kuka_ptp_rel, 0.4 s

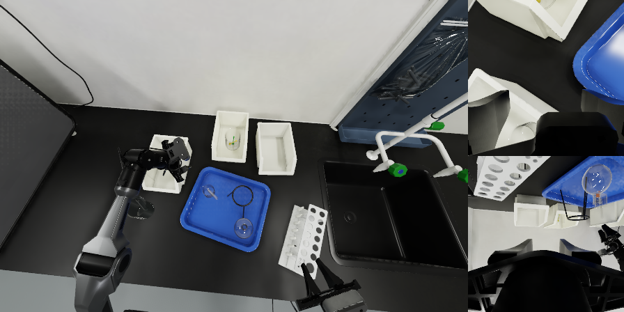R joints 14 40 -28 16 20 -16, 237 -230 219, 86 29 -42, -32 95 0, 39. L joints -4 135 -132 -15 66 61, 567 212 146, 45 -34 -83, -83 -49 -25, 73. Camera 280 -5 776, 45 2 -89, 7 -100 1

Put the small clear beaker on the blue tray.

R: GRIP(39.4)
L: PTP_REL {A1 3.59, A2 -0.71, A3 0.71, A4 -1.73, A5 0.61, A6 4.00}
L: GRIP(73.0)
